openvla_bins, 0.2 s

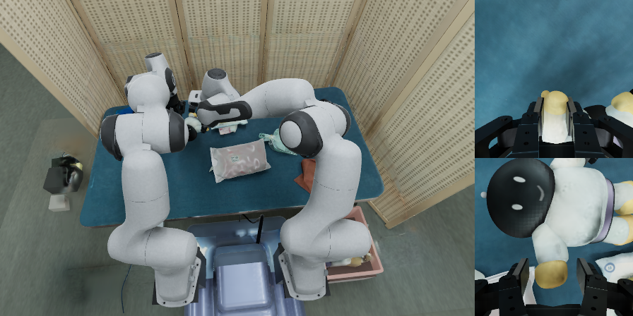R -153 -150 1197, -24 47 85, 11 -86 50, 47. L -287 -182 1240, 13 67 73, 68 -59 43, 21. Camera 1114, -2 -51 -86

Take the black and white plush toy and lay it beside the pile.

134 118 111 126 130 131 179 127 128 130 128 128 127 1
